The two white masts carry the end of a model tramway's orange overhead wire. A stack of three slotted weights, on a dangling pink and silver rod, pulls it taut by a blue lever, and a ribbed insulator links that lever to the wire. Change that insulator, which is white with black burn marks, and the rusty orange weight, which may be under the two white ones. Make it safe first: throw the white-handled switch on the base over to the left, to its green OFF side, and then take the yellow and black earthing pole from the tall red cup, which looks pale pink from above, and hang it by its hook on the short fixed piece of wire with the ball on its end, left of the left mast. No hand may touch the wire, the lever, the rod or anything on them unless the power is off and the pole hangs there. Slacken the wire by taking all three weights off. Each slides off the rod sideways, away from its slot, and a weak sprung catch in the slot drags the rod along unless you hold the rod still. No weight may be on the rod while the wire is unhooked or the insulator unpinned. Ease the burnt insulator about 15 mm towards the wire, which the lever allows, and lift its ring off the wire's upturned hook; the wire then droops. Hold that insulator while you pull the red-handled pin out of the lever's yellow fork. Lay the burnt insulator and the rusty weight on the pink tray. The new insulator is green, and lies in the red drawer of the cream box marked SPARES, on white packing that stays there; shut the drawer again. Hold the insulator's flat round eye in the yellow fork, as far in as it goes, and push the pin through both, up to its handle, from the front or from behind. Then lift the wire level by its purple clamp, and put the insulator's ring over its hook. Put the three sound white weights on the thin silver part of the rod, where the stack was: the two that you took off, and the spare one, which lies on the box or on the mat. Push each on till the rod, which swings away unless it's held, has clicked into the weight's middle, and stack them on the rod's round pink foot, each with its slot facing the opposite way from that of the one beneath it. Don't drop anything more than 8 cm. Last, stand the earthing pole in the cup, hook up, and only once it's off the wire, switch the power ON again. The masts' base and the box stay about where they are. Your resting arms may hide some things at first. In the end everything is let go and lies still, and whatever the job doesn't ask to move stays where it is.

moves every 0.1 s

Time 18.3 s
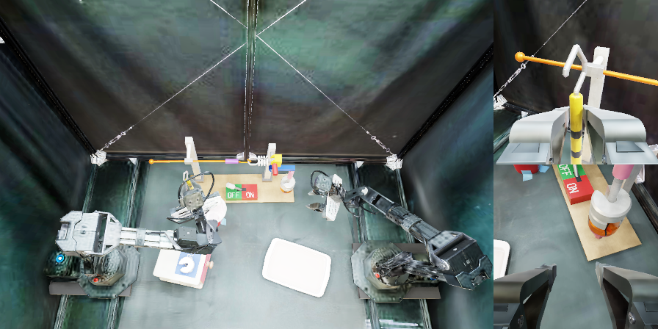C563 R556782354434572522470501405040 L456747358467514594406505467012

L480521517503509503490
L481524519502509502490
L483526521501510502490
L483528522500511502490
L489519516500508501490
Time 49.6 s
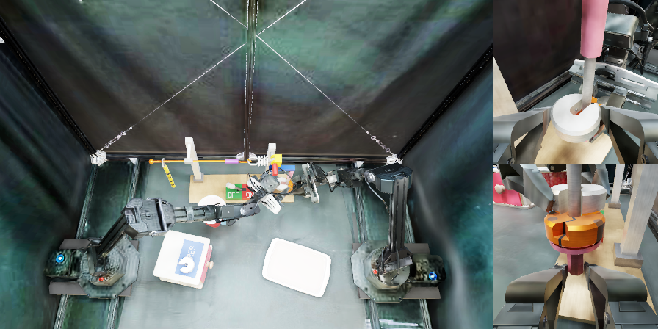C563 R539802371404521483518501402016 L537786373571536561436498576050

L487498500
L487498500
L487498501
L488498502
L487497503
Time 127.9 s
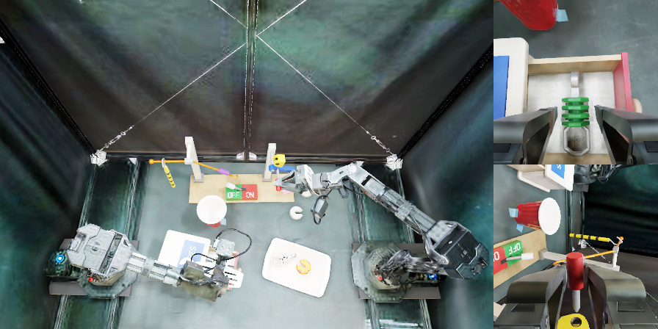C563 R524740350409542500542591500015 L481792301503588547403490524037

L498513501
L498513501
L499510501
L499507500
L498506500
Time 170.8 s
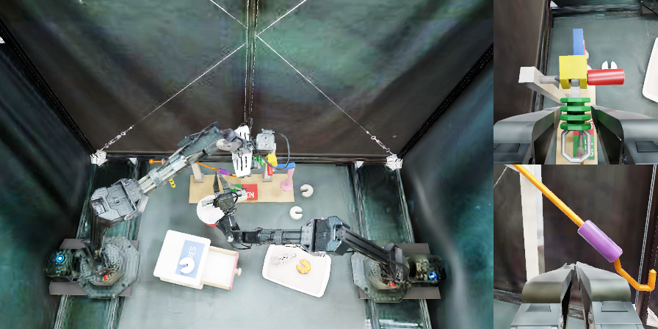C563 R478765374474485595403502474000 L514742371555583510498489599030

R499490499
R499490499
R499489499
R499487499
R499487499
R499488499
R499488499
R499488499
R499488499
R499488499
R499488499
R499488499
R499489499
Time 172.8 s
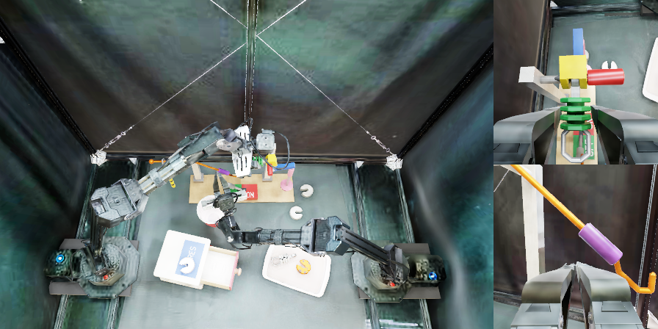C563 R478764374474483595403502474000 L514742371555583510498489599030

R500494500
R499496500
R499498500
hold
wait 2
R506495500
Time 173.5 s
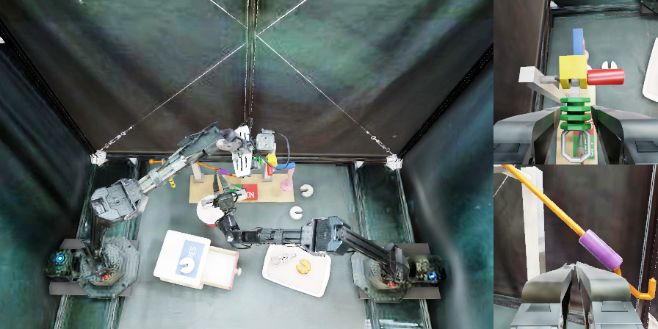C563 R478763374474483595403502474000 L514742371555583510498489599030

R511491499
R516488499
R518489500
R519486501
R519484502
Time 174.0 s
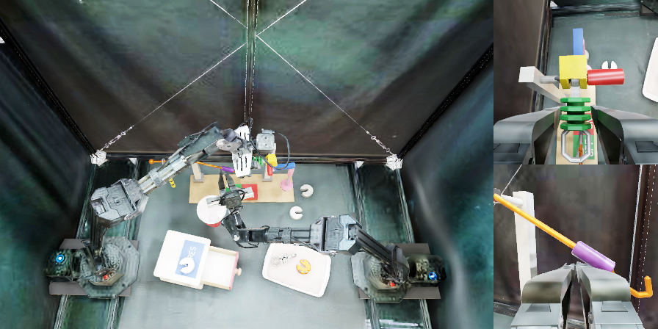C563 R483755373474482595404501474000 L514742371555583510498489599030

R518483503
R516483503
R513487504
R510492505
R508495505
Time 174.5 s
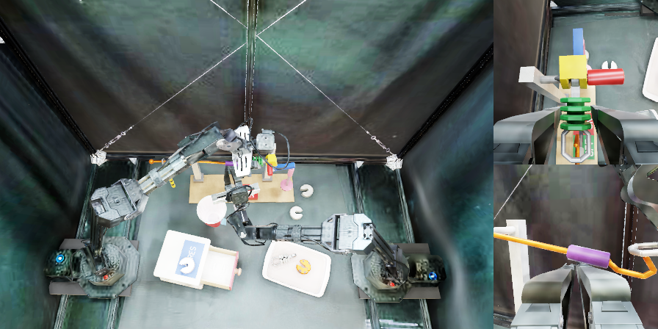C563 R487745373474482595404500473000 L514742371555583510498489599030

R508495504
R508495505
R507496504
R506500505
R505500505
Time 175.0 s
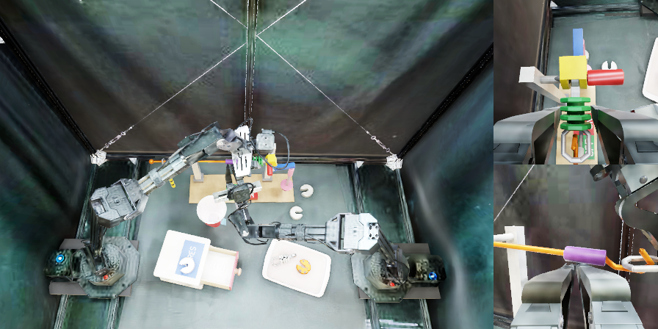C563 R488743373473483595404501473000 L514742371555583510498489599030

R505500505
R505500505
R505500505
R505500505
R505501505
R505501505
R504501504
R503500504
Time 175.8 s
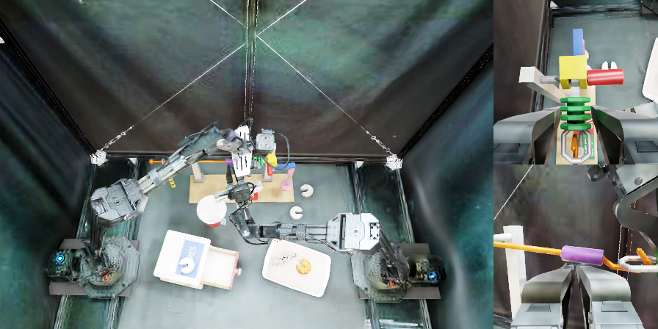C563 R489743373473483595404501473000 L514742371555583510498489599030

R502501504
R502501504
R502501504
R502501504
R502501504
R502501504
R502501504
R502501503
R502501503
hold
R497501496
R497501495
R497502495
R497501495
R497501495
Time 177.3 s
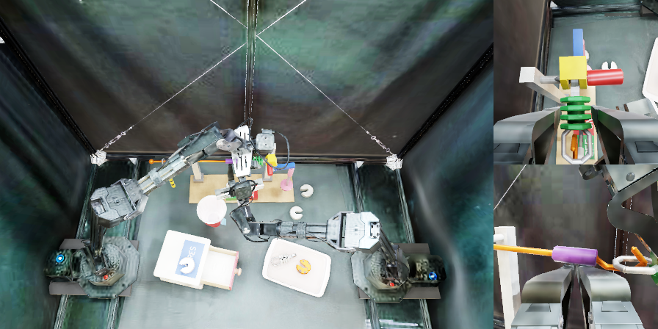C563 R490743375475483595403502475000 L514741371555583510498489599030

R497501495 L504499501
R497501496 L508499501
R497501496 L512500501
R497501496 L514501500
R497501496 L510501501
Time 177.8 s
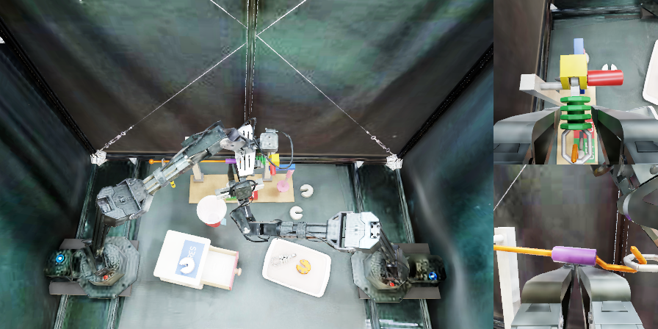C563 R490742375475482595403501475000 L517741371555583510499489599030

R497501496 L507501500
R497502496 L504501500
R497502496 L503501501
R497510496 L503501500
R497517496 L503501500
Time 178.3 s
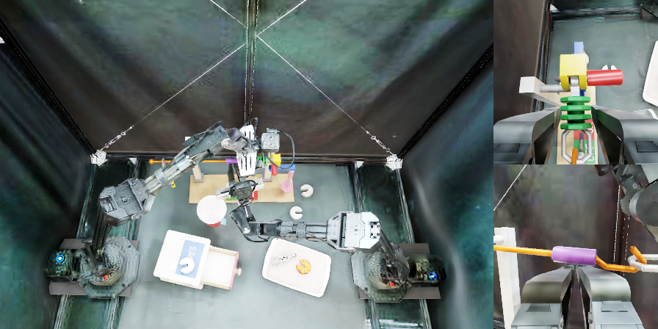C563 R491742375475482595403501475000 L517741371555583510499489599030

R499523490 L502501500
R500525485 L500501500
R499521484 L500502500
R498518483
R499515484
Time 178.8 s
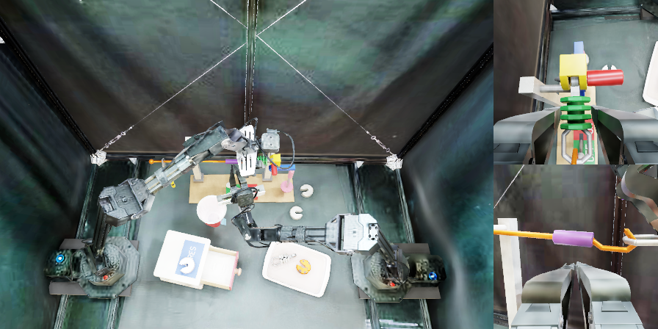C563 R492747371475482595403501475000 L517741371555583510499489599030

R500514485
R500512486
R500510487
R500508487
R501507487
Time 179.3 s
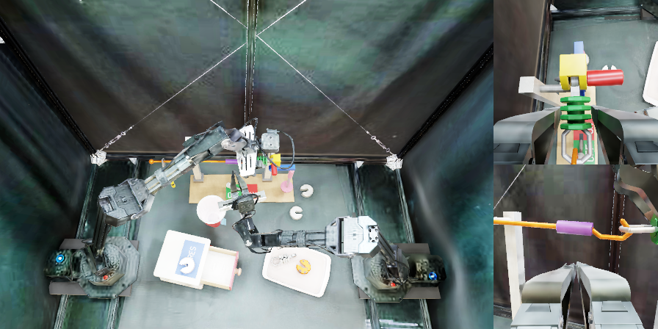C563 R492749367475482595403502475000 L517741371555583510499489599030

R500507489
R500505491
R500504494
R499503495
R499503496
R499503496
R499503496
R499503496
R499503496
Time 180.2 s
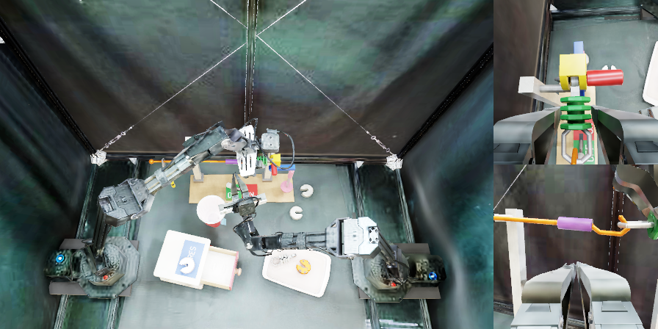C563 R493750366475482595403502475000 L517741371555583510499489599030

R498503496
R498502496
R500501499
R500501499
hold
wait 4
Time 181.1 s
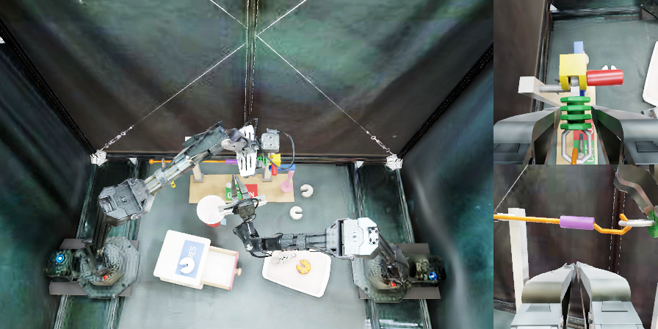C563 R493750365474483595403502474000 L517741371555583510499489599030

R498506492495498496500 L500500501500500499517
R496511484491496492500 L500500500500500499517
R495516476488493488500 L501499500500500499513
R496519471486492486500
R498521470485491485500 L494489501500500496500
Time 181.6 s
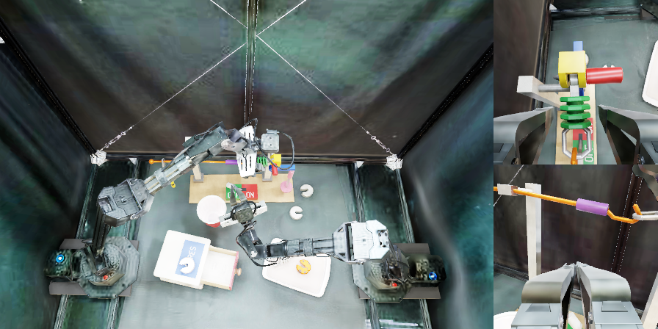C563 R491756356466501594407511466000 L517741371556583510499489599046

R500521470485491485500 L488479501500500493500
R501522469485490485500 L486470499501498490500
R503523470485490485500 L487468498501496489500
R504522470486490486500 L499472486501491490500
R505522471487490487500 L510477477501486491500
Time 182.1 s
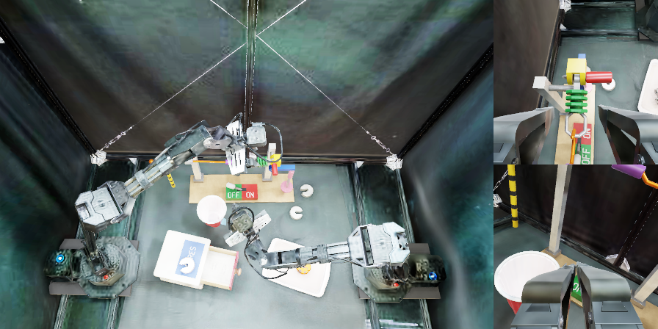C563 R492765343457530585416522450000 L513729369565574516488489599046

R504516478490492491500 L515484475501489493500
R504517479490492492500 L518488469501490493500
R505518477490491491500 L516490469501488493500
R504517478491491492500 L514492474501488494500
R505518476490490492500 L515493468501489493495
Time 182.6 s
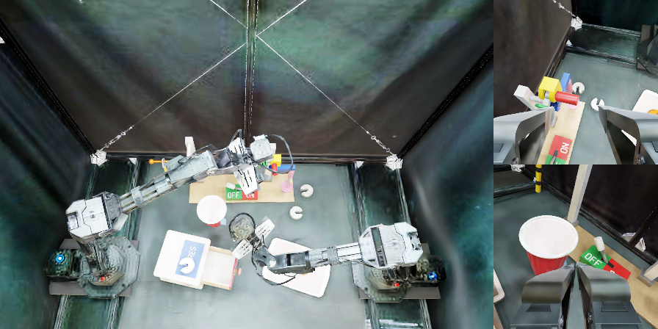C563 R495771333452547574426524437000 L519724355569567527469493595045

R506520474489489491500 L515494467501488492495
R506517477491490492500 L513494470502489492500
R507519472490489492500 L511493472502491492500
R509522468488487491500 L508492474502490491500
R507518475491490493500 L506494483502493493500
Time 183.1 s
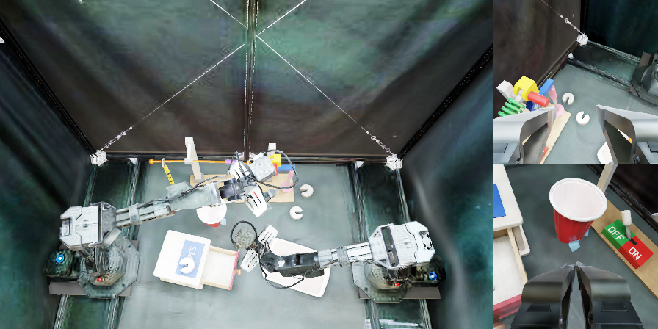C563 R498778322448563557441521422000 L522720342571558539452500588041

R507519474491490494500 L504498492503497497500
R509522470490488494500 L503501500
R507519474491489495500 L501502504
R507520472491489495500 L502503502
R510522469490487494500 L502502502
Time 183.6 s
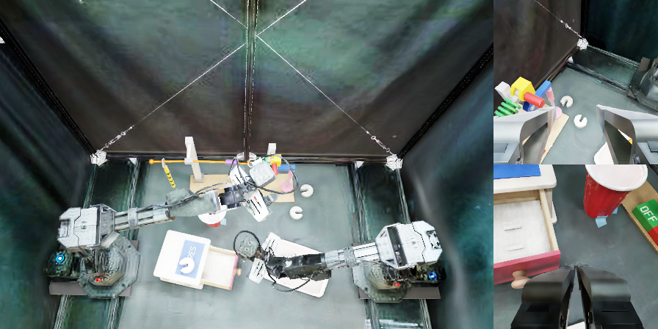C563 R502785311445574540455515412000 L523720340572557541451500587041

R509521472491489495500 L502502502
R510522470491488496500 L502502502
R511523468490487496500 L502502502
R511523469491488496500 L502502502
R501524475492490497500 L502502501
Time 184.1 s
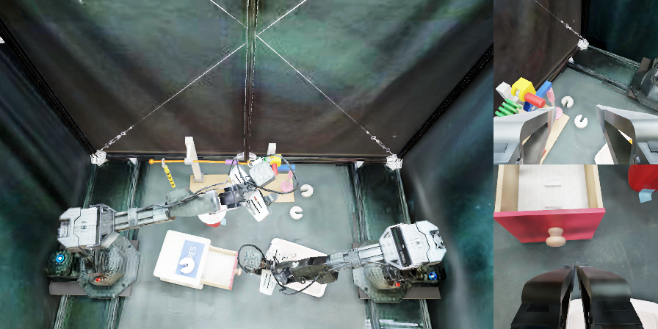C563 R507793299444581520473505404000 L523719341572556541451499587041

R491527481493492497500 L502503501
R480525491495495498500 L502503501
R470517500497498499500 L502503500
R463508507 L502503500
R461504510 L502503500
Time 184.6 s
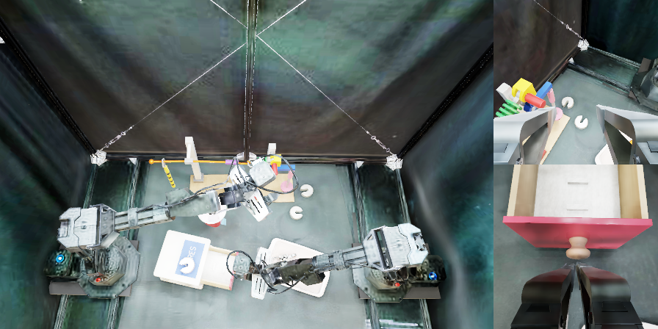C563 R499799295446583513480502402000 L523719341572556541451499587041

R462503511 L502503500
R462502511 L502503500
R463502511 L502503500
R465502510 L502503500
R473502509 L501503500
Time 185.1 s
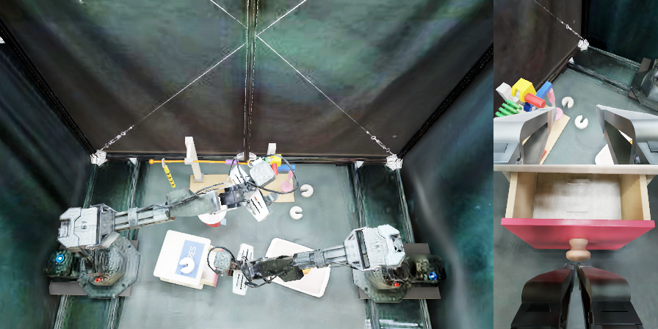C563 R485800298446583513480502402000 L523720341572556541451499587041

R477501508 L501502501
R479500508 L501502500
R479500508 L501502500
R484501507
R486501507
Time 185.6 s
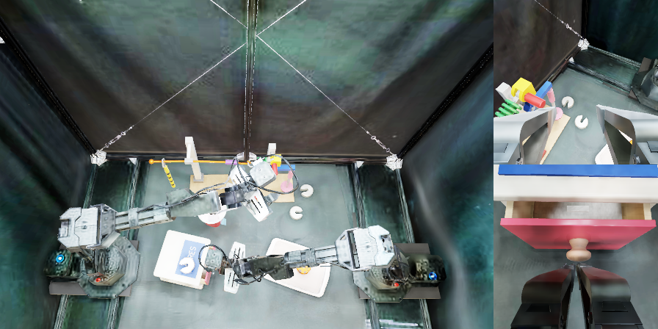C563 R480800299446583513480502402000 L523720341571556542450499587041

R486501506
R487500507
R487500507
R486499507
R487500506
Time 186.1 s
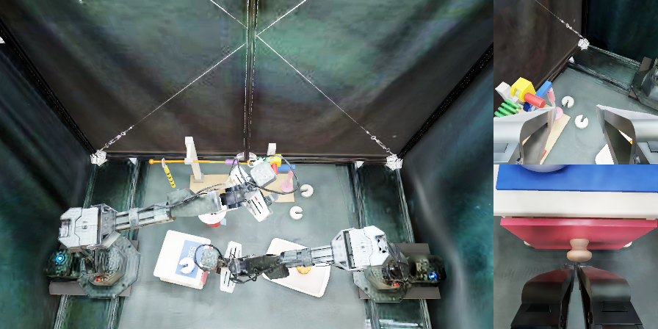C563 R477800300446583513480502402000 L523720341571557542450499587041

R489500506
R492500506
R493500505
R493500505
R493500505
R493500505
R494500505
R494500505
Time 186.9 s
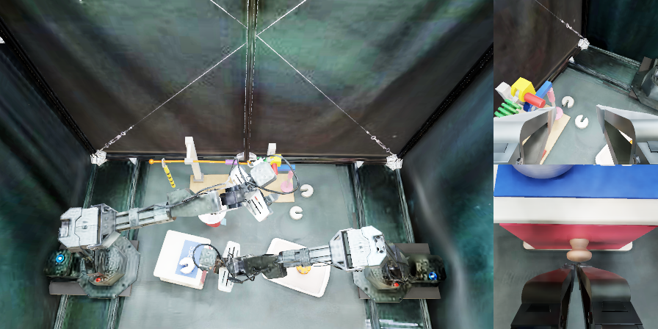C563 R475800300446583513479502402000 L523720341571556542450499587041

R495500505
R495499505
R495499504
R495499504
R495499504
R495499504
R496499504
R496498503
R498499503
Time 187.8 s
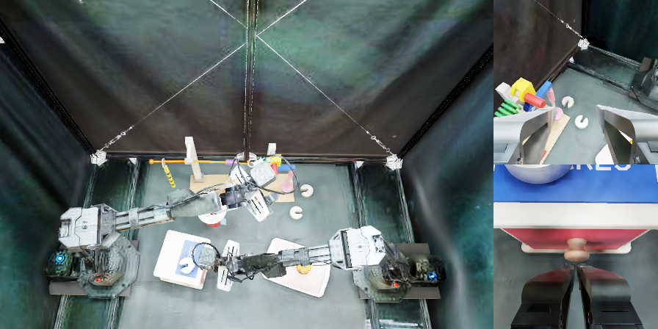C563 R475800301446583513479501402000 L523720341571556542450499587041

R498500502
R498500501
R498500501
R499499501
R499499501
R499500502
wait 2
R498500501
R496500501
R497500502
R498500501
R498499501
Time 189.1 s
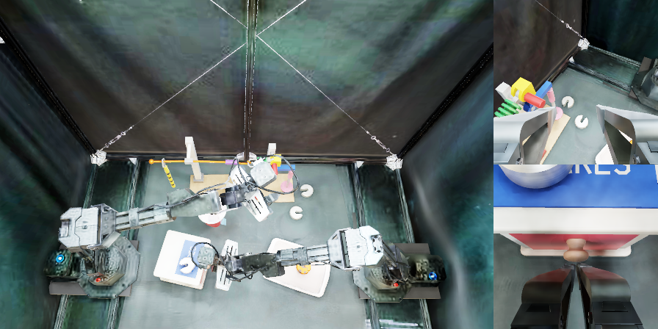C563 R474801301446583513479501402000 L523720341571556542450499587041

R499498501
R509489499
R519481496
R519472493502497507514
R514468489503494514511
R506468488504491518519
